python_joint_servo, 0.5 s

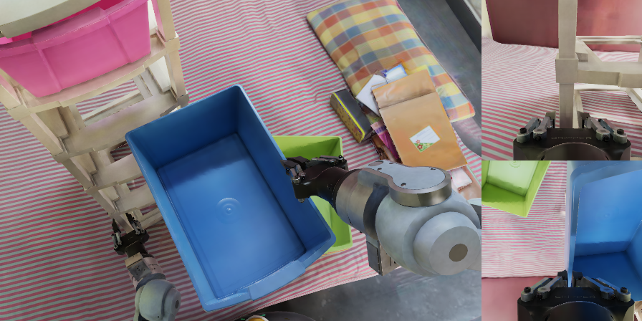R joints -83 -35 113 121 18 31 -75, 362 -81 612, 63 28 -72, -29 95 12, 8. L joints 78 -69 -19 -117 -29 17 -43, 484 317 132, 88 34 -35, 36 -93 -1, 33. Camera 106 45 1241, 40 -7 -91, -19 -98 0
right.servo_j([-1.445, -0.619, 1.972, 2.120, 0.310, 0.539, -1.313])
right.gripper.move(0.008)
left.servo_j([1.363, -1.199, -0.323, -2.034, -0.511, 0.295, -0.752])
left.gripper.move(0.033)

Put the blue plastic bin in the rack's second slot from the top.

right.servo_j([-1.350, -0.918, 1.962, 1.879, 0.409, 0.512, -1.275])
right.gripper.move(0.000)
left.gripper.move(0.034)
